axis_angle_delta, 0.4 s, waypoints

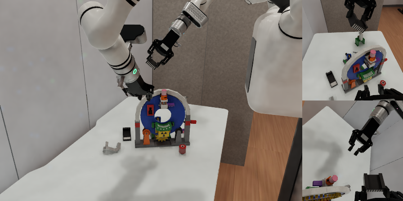R 392 -31 340, 34 71 -62, 76 18 63, 40. L 370 127 258, -1 -70 -71, -100 1 1, 25. Camera 117 763 515, 32 -88 -37, -94 -34 0

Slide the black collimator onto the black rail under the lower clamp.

right position: -0.3 0.3 0.2; rotation: 0.68 0.65 -0.35 1.2; gripper: 0.0
left position: 0.0 0.0 0.0; gripper: 2.4
